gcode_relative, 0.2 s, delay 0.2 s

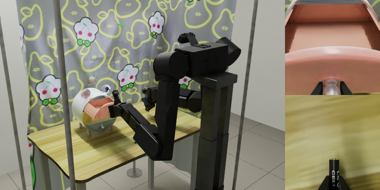R 540 -136 56, 43 -10 -90, -22 -98 0, 9. L 381 263 209, 92 -14 -36, -14 -99 0, 17. Camera -940 1160 878, 72 -61 -34, -65 -76 0

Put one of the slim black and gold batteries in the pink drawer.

T1 G91 G1 X-6.4 Y15.8 Z19.1 A1.1 B-2.9 C3.2 S0.0
T2 G91 G1 X-5.1 Y1.5 Z1.8 A0.1 B0.0 C0.2 S62.2
